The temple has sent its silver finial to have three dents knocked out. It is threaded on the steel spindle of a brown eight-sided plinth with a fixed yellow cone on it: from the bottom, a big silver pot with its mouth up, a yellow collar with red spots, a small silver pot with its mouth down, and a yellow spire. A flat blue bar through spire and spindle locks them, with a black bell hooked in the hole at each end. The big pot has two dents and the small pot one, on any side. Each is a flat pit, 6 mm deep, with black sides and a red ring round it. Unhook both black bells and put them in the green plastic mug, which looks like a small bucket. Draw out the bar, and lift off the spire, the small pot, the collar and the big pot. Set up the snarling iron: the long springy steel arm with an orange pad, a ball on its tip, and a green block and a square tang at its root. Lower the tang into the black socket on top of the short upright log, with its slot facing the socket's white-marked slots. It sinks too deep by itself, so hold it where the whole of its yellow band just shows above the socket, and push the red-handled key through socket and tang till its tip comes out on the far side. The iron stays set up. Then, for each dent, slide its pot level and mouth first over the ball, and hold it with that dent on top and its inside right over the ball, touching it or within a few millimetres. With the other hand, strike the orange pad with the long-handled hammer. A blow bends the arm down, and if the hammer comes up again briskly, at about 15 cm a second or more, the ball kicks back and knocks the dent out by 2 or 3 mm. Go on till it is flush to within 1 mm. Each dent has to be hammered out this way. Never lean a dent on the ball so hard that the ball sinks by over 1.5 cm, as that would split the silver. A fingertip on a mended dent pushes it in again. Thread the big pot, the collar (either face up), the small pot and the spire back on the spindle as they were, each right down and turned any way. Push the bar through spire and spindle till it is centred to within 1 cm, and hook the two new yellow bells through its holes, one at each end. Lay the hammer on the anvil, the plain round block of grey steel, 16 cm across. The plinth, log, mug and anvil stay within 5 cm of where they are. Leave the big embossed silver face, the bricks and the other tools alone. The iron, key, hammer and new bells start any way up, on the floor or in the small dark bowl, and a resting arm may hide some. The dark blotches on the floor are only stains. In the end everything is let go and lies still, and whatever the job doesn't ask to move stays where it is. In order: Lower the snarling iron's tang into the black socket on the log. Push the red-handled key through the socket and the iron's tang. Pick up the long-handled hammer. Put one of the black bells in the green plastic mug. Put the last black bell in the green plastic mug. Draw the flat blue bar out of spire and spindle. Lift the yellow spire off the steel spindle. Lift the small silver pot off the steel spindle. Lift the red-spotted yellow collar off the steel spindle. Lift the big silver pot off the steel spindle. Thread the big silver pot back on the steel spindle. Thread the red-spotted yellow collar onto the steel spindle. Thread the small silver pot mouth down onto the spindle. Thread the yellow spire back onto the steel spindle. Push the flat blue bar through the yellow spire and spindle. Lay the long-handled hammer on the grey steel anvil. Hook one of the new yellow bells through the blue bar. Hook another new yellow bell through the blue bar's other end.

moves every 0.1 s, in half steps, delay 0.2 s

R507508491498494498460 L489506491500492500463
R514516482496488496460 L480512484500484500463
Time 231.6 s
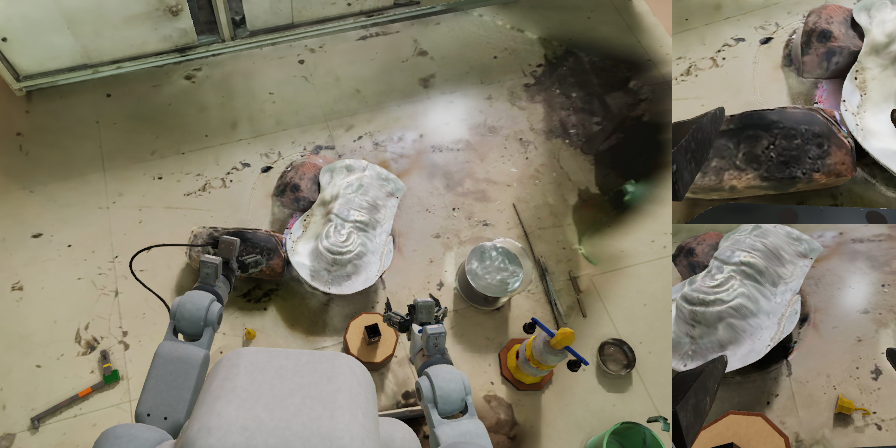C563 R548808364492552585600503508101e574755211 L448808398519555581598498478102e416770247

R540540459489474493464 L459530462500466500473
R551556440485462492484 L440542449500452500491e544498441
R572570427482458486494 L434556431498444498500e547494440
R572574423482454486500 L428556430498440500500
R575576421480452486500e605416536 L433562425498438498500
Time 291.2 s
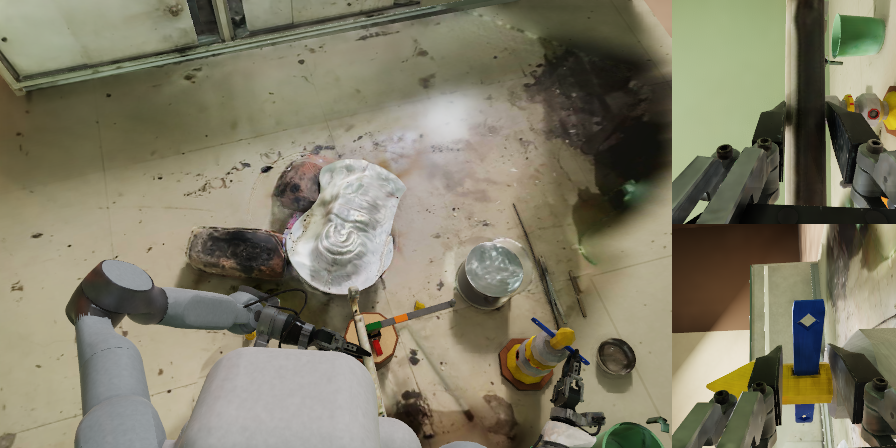C563 R641807326538501592499600500020e565753201 L519796324594498467502600499026e403724330

R511500487500500500483 L491500507
R522500477500500500483
R527498471500500498483
R542500459
R553500450
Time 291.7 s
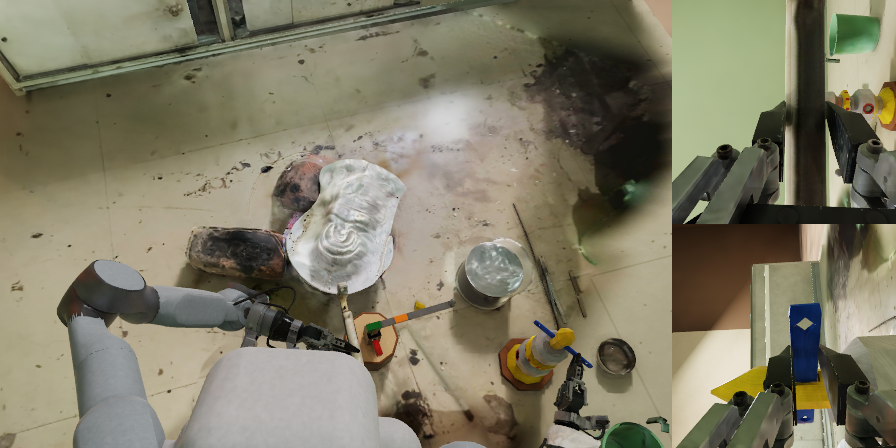C563 R644807323537500593500600500018e568751200 L516796325594498467502600499026e401722330

R560500443
R562500443
R553496434493500505490
R546490426487500510490e539436455
R514486410470496520490e533390420
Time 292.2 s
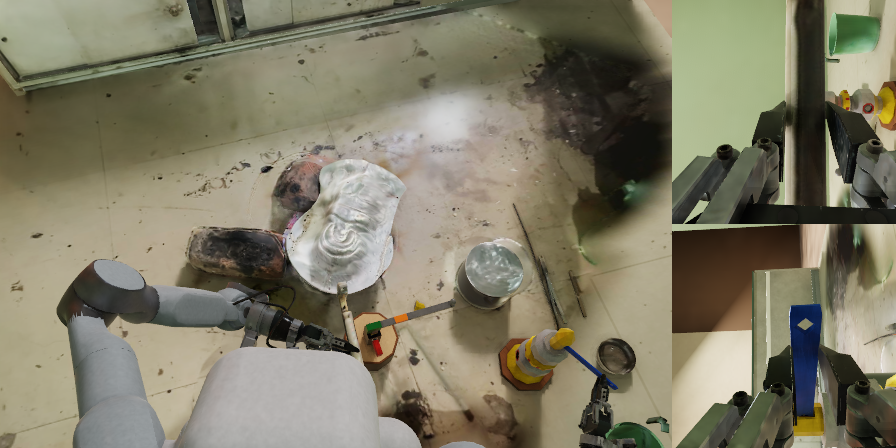C563 R656807309536502593498600498018e573743195 L516796325594498467502600500026e401722330

R479488402457488529490
R431514427455486529490
R404546467455486529490
R384562489457488531490e534414478
R384568489459488531490e545424493
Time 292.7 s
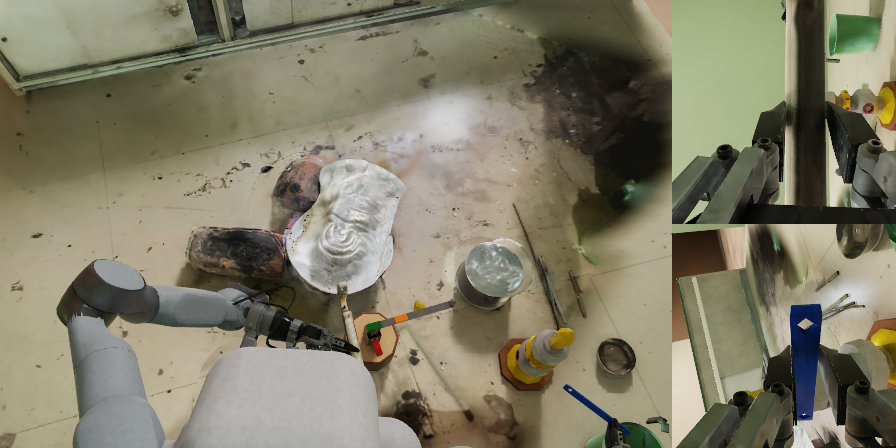C563 R648813288525543587477589462018e579720181 L516796325594498467502600500026e401722330

R376576492457486533490
R380578492457490531490
R381574500459490531490
R379576502459490533490
R384576507457488533490e520556536
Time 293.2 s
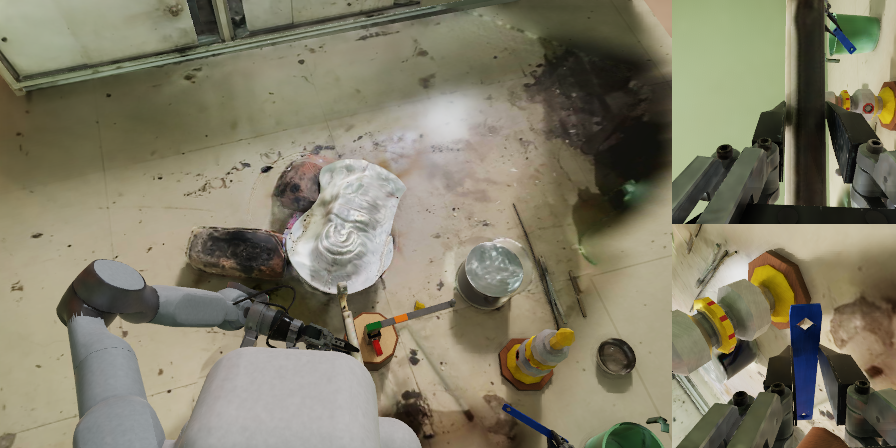C563 R620833283502578563461558429018e587711182 L516796325594498467502600500026e401722330

R384578507457488533490e509582541
R389574517461494531490
R390580511457492531490
R410572508465492526490e498596567
R434564508474494519490e468598554
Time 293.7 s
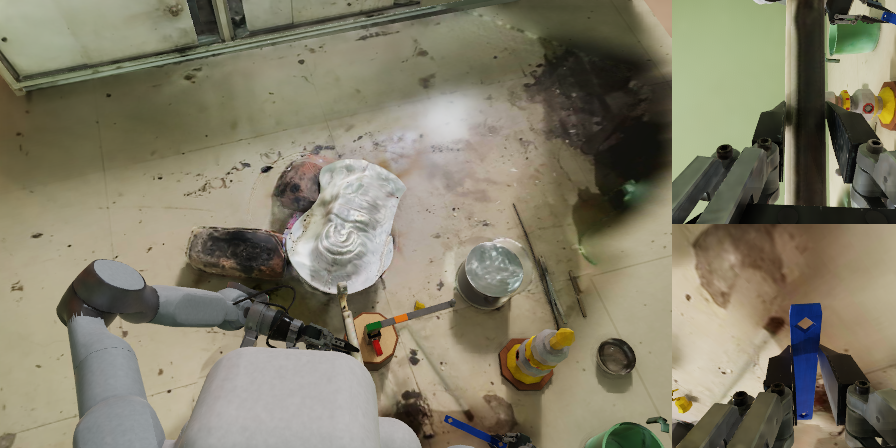C563 R591854283472592527457514411018e592725193 L516796325594498467502600500026e401722330

R460558505487500512490
R486554504496500504490
R495540494e461542513
R493526495e452542503
R496510502
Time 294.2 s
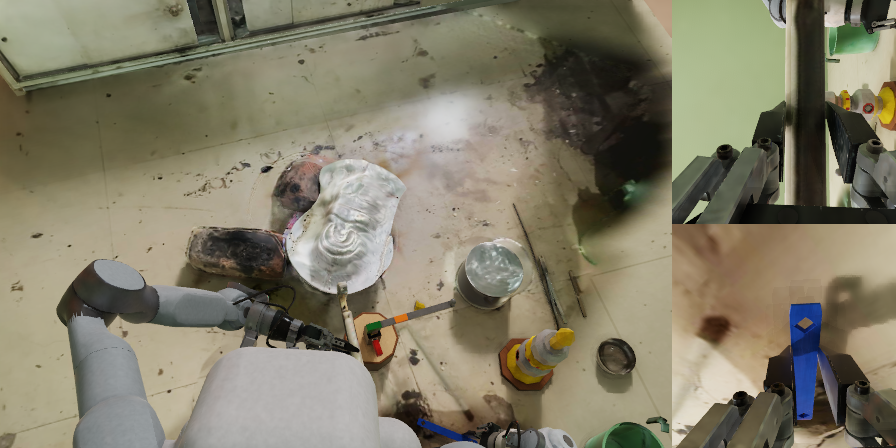C563 R583868283465592515461500408018e589741203 L516796325594498467502600500026e401722330

R500502504
hold
hold
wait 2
R498500498498502500515
R500500498498502500515
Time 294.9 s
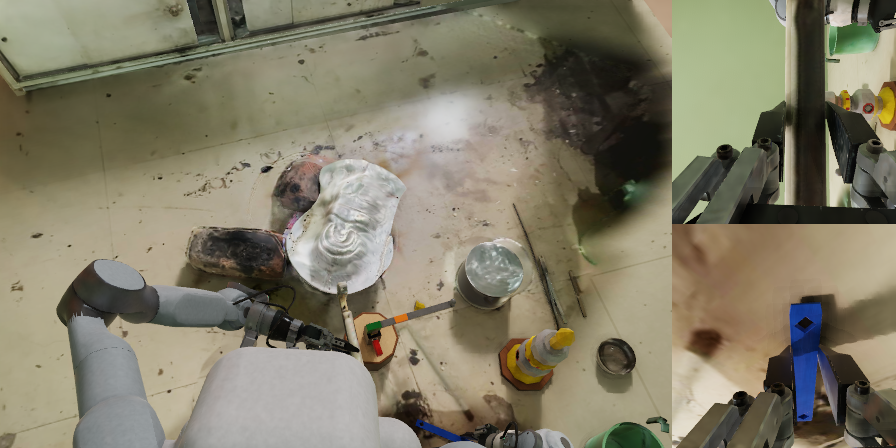C563 R582869284464592516460500408018e584746204 L516796325594498467502600500026e401722330

R500498500500500500513
R500500500500500500505
hold
hold
hold
